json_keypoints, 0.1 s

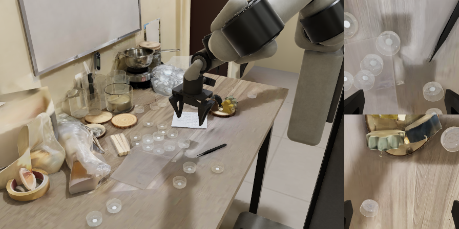R 297 -180 136, -2 1 -100, 100 -1 -2, 89. L 298 174 118, 4 2 -100, -99 11 -4, 72. Camera -43 956 611, 40 -77 -49, -89 -46 0
{"right": {"points": [298.9, -181.3, 255.6, 242.2, -179.6, 136.5, 351.5, -181.1, 134.7]}, "left": {"points": [293.7, 171.7, 237.5, 252.2, 178.8, 116.0, 344.1, 168.9, 119.2]}}

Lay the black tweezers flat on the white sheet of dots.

{"left": {"points": [271.1, 162.6, 222.3, 231.9, 172.4, 101.7, 314.5, 154.5, 103.0]}}
